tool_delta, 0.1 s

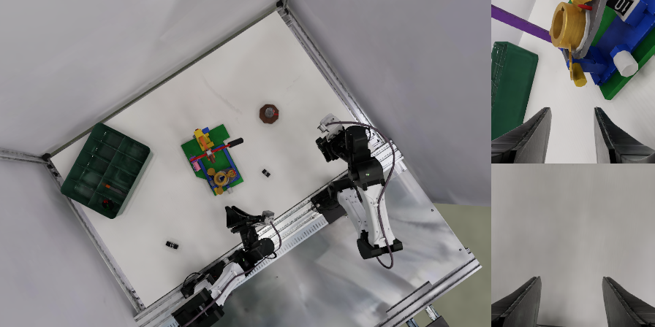R 272 1206 167, -42 75 51, 77 -1 64, 49. L -46 1313 -64, -29 23 93, 60 80 -1, 31. Camera 1425, 0 100 8, 100 0 0

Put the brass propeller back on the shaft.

R500500500500500500500 L492495509506501499501
